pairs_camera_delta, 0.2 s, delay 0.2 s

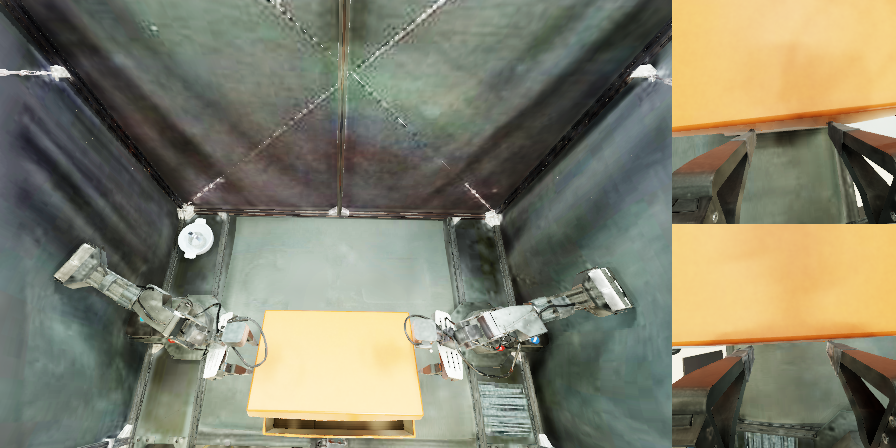R 209 331 813, -50 56 66, 2 -76 65, 61. L -214 338 829, 64 54 54, -6 74 -67, 61. Camera 1136, 1 -45 -90

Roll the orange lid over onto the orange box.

R: position x=-19 y=+11 z=+9 rotation rx=+0.6 ry=+1.0 rz=+1.1 grip=+1 | L: position x=+12 y=+5 z=+3 rotation rx=+0.1 ry=+1.9 rz=-2.0 grip=+1
